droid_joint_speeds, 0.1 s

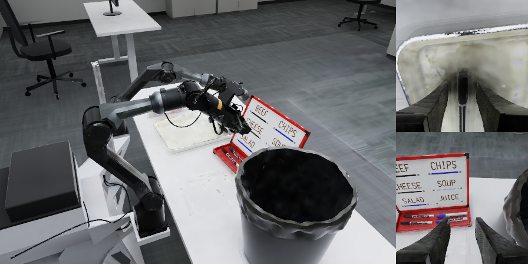R joints -5 58 -58 8 43 -8, 309 -286 315, 76 2 -65, 2 -100 -1, 33. L joints -18 137 -113 1 65 70, 470 132 16, 8 2 -100, -99 7 -8, 36. Camera -132 -993 840, 32 77 -55, 92 -38 -1

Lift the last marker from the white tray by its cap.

[0.98, 0.12, 0.12, -0.26, -0.03, 0.22, 0.67, 0.00, 0.01, -0.02, 0.00, 0.04, 0.01, 0.68]
